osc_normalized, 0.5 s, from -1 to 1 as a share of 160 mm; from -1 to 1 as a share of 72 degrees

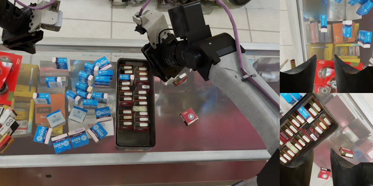R 350 -145 136, 39 38 -84, 72 -70 2, 30. L 414 167 129, -2 -55 -83, -100 3 1, 30. Camera -4 12 853, 36 -14 -92, -5 -99 13

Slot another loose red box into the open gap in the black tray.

[0.093, -0.190, -0.041, -0.003, 0.004, -0.493, 0.18, 0.000, 0.000, 0.000, 0.000, 0.000, 0.000, 0.31]
